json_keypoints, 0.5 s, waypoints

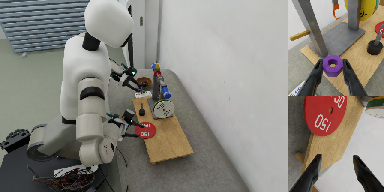R 163 -171 135, 78 11 -62, 57 29 77, 45. L 232 113 141, 68 -65 -35, -72 -68 -14, 26. Camera 41 -712 827, 19 73 -66, 97 -25 0
{"right": {"points": [69.7, -183.7, 208.5, 145.1, -180.0, 109.7, 181.7, -161.2, 159.4]}, "left": {"points": [151.3, 190.6, 182.3, 215.9, 97.2, 137.4, 248.9, 128.0, 144.0]}}

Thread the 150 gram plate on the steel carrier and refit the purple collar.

{"right": {"points": [66.7, -180.7, 188.9, 150.1, -181.4, 96.7, 183.9, -165.7, 150.2]}, "left": {"points": [151.0, 190.8, 182.1, 225.0, 106.1, 139.0, 239.4, 119.6, 141.9]}}
